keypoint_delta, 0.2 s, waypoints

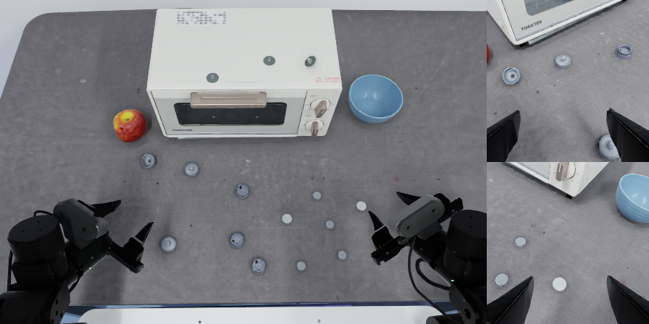R 260 673 237, -31 56 77, 85 -20 49, 62. L -206 671 220, 45 53 72, 83 5 -56, 72. Camera 779, -1 90 44, 100 1 0

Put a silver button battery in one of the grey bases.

R471519539482530394394554410 L540525547523507369637513403
